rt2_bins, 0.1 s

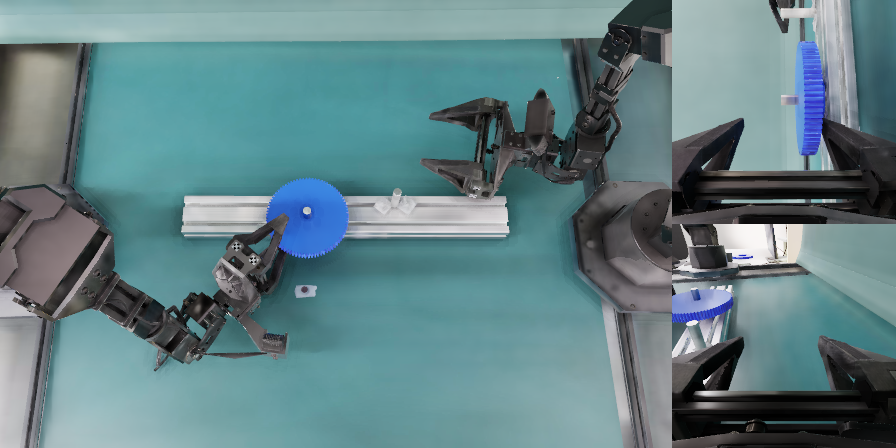R 160 -143 76, 20 98 -1, 98 -20 0, 73. L 12 83 80, 77 -64 0, 1 1 -100, 73. Camera -282 9 943, 33 0 -94, -1 -100 0

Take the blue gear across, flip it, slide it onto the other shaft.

0 128 128 128 128 128 128 0 123 132 128 128 128 129 0
